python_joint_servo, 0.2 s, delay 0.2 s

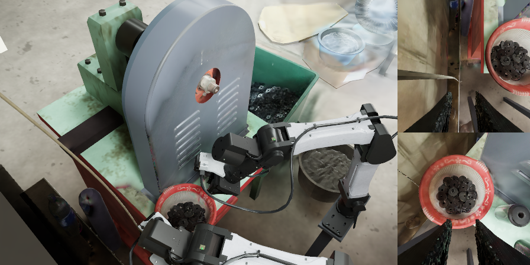R joints 48 100 91 -48 5 8, 312 102 200, 43 35 -84, 62 -79 -1, 29. L joints 25 70 65 -57 12 21, 281 311 195, 51 0 -86, 0 -100 1, 29. Camera 24 464 1006, 43 -46 -78, -73 -68 0
right.servo_j([0.832, 1.739, 1.592, -0.843, 0.082, 0.138])
right.gripper.move(0.029)
left.servo_j([0.434, 1.224, 1.137, -0.988, 0.216, 0.365])
left.gripper.move(0.029)

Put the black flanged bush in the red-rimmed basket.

right.servo_j([0.830, 1.748, 1.584, -0.873, 0.081, 0.137])
right.gripper.move(0.030)
left.gripper.move(0.030)
